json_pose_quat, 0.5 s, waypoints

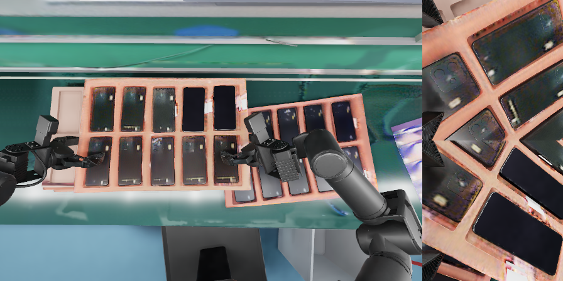R 391 -124 144, 31 41 -86, 44 -86 -25, 108. L 427 346 140, 24 -44 -87, -56 -79 24, 108. Camera 301 -31 930, 14 -2 -99, -10 -100 0
{"right": {"position": [0.391, -0.124, 0.144], "rotation": [0.174, -0.944, -0.196, -0.200], "gripper": 0.108}, "left": {"position": [0.427, 0.346, 0.140], "rotation": [0.184, 0.928, -0.268, 0.182], "gripper": 0.108}}

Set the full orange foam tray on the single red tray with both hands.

{"right": {"position": [0.373, -0.177, 0.156], "rotation": [0.209, -0.934, -0.209, -0.201]}, "left": {"position": [0.404, 0.232, 0.155], "rotation": [0.225, 0.915, -0.277, 0.189]}}
